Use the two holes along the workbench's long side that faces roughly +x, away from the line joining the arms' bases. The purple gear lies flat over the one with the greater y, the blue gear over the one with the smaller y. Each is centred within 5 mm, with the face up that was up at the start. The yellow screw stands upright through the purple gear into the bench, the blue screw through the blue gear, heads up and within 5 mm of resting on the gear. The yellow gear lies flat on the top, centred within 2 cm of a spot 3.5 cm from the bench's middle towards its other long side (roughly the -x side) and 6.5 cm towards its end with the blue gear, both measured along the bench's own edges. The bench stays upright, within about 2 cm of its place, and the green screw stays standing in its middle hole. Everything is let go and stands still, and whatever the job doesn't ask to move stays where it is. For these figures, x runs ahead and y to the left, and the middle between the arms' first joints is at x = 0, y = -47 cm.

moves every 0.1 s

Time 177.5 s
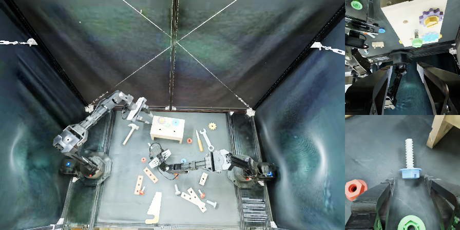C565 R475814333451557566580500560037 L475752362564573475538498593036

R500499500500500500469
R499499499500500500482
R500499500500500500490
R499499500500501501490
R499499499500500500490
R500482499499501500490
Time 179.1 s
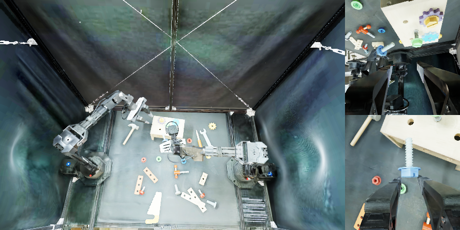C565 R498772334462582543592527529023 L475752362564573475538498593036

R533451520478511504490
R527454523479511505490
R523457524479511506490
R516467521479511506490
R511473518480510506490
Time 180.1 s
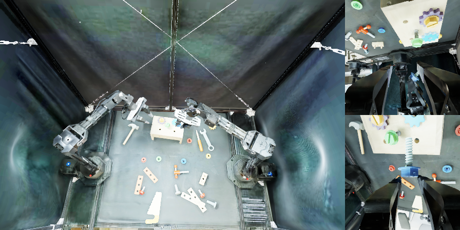C565 R514752351461592499589537474023 L475752362564573475538498593036

R499492514480510505490
R498495515479510505490
R497496515479511505490
R496498515479511505490
R495498515480510505490
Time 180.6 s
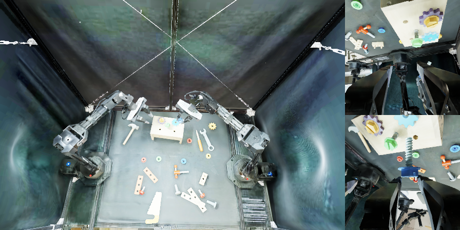C565 R515751357456588480582530451023 L475752362564573475538498593036

R493499514479510506490
R492501515479510506490
R491502514479511506490
R491503514479511505490
R489503513479510505490
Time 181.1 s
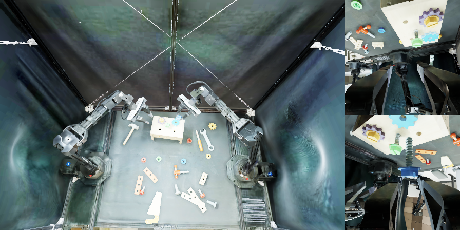C565 R513754365446575461569513429023 L475752362564573475538498593036

R488503512480510506490
R491500507487507505490
R493502504492504504490
R493505501495502503490
R494507501495502503490
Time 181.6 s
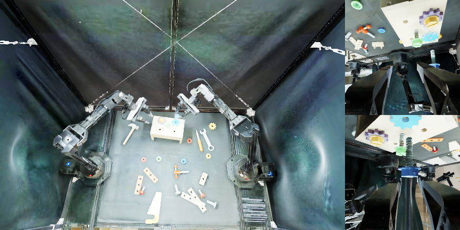C565 R511756368441567455563504422023 L475752362564573475538498593036

R495507500495502502490
R496506501496502502490
R496505500496502502490
R496505500496502502490
R496505499497501502490
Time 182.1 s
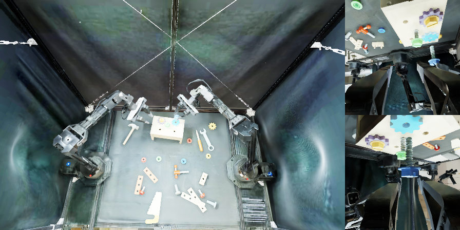C565 R510759369439565454561501421023 L475752362564573475538498593036

R496505499497501502490
R497502499497501502490
R497501499498500502490
R498499500
R498499499
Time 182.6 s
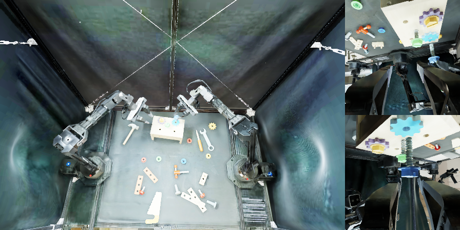C565 R510761369439564453560499420023 L475752362564573475538498593036

R497498499
R497498498
R497498499
R497497499
R497498498
R497497499
R497498498
R497498498
R497497499
R497497499
R497498498
R497498499
R497498499
R497498498
R497497499
R497498498
R497498498
R497498498
R497497499
R497498498
R498499499
R498499499
R498501500
R497503501499501502490
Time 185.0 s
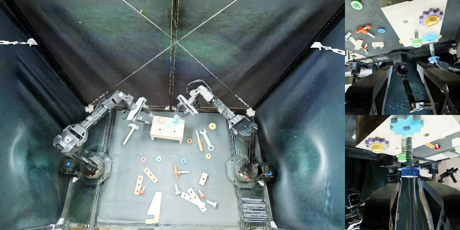C565 R510761369438563453560499420023 L475752362564573475538498593036

R497502501
R498503500
R498504499
R498504499
R498503500
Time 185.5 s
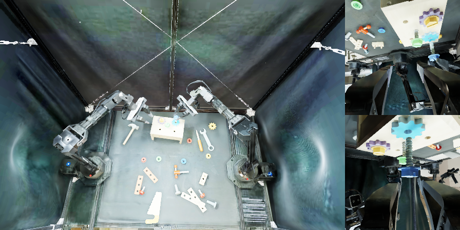C565 R510762369438563453560500420023 L475752362564573475538498593036

R498503500
R498501499
hold
R498499499
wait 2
R498499499
hold
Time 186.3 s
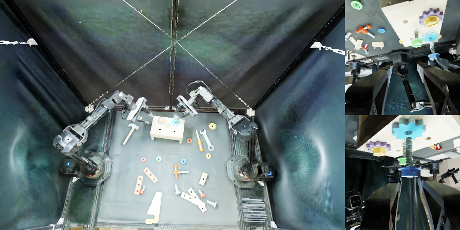C565 R509763369437563453560500420023 L475752362564573475538498593036

hold
hold
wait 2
R501501500
R500502500499499501490
R500503500
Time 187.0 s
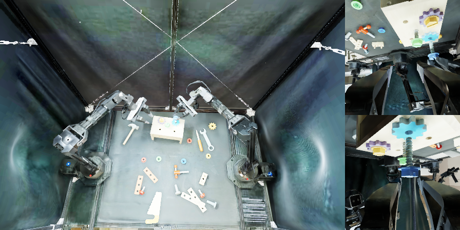C565 R509763369437561453560500420023 L475752362564573475538498593036

R501504501
R501504501
R502505501
R501504501
R501504501
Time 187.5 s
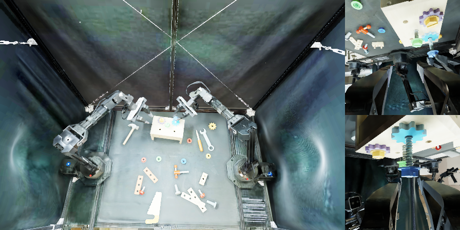C565 R509765369437561452560500420023 L475752362564573475538498593036

R501505501
R501504501
R501504501
R501504501
R501505501
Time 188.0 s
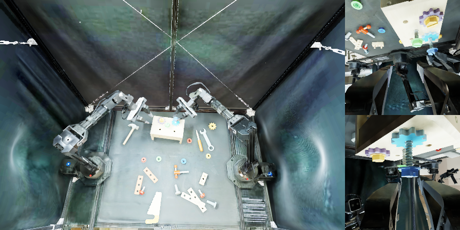C565 R509767369437561452560500420023 L475752362564573475538498593036

R501505501
R501505501
R501506501
R501507501
R501505502
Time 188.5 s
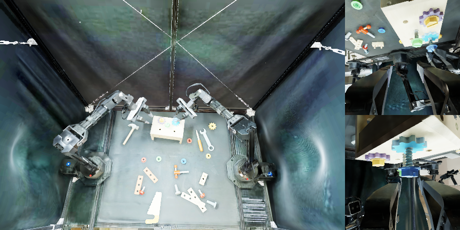C565 R509769369437561452560500420023 L475752362564573475538498593036

R501505501
R501504501
R500505501
R500505502
R501506501
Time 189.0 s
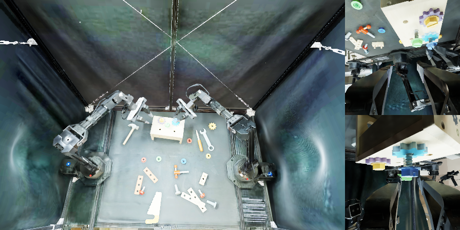C565 R509772369437561452560500420023 L475752362564573475538498593036

R501506501
R501506501
R501505501
R501506501
R501506501
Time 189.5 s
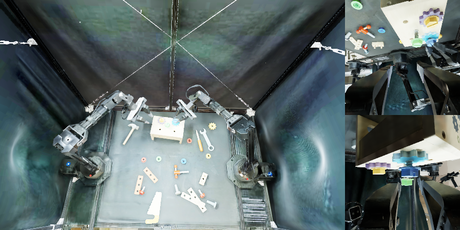C565 R509774369437561452560500420023 L475752362564573475538498593036

R500506500
R501505501
R500504500
R501504501
R501505501
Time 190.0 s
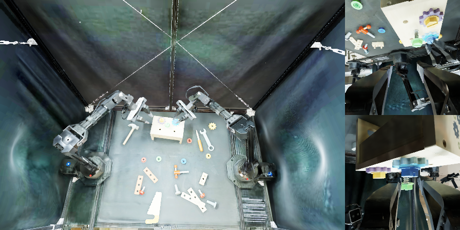C565 R509776369437561452560500420023 L475752362564573475538498593036

R501506501
R501507501
R501506500
R500500500
R500500500500500500490
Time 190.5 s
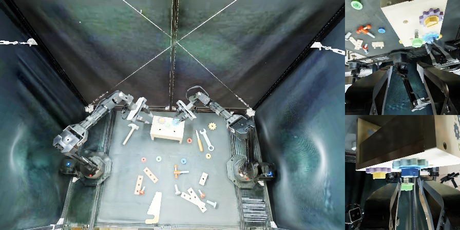C565 R509777369436560452560500420023 L475752362564573475538498593036

hold
hold
R500501500500500500514
R500501500500500500514
R500501499500500500510
hold
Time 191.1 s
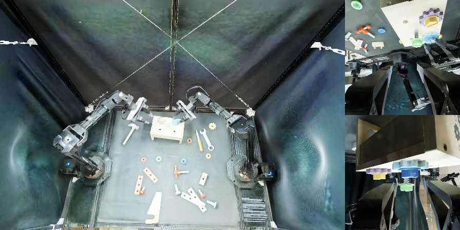C565 R509777369436560452560500420035 L475752362564573475538498593036

hold
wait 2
R502482500501500499500
R505465501
R524453503508499493500
R542448506515499488500
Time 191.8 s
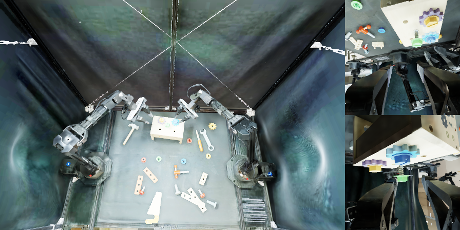C565 R512772368439563452561498421035 L475752362564573475538498593036

R554447509518499485500
R558451510519499484500
R538466507513499489500
R518481505507500495500
R505492503503501499500
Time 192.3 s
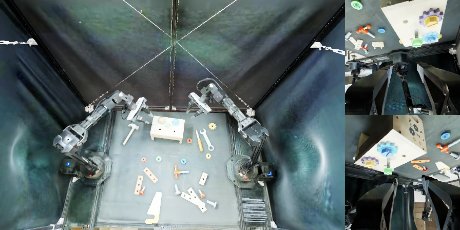C565 R530757370454581464563501422035 L475752362564573475538498593036

R501493503
R500493502
R500493501
R500493501
R500494502
R500493502
R501494502
R500494501
R501494501
R501493502
R501495502
R501494502
R501495502
R500494502
R500493502
R500494502
R500495502
R501495502
R501494502
R500495501
R500493502
R501494501
R503498503503501499500
R507508505505501496500
R516522508509502492500
R526536511513502488500
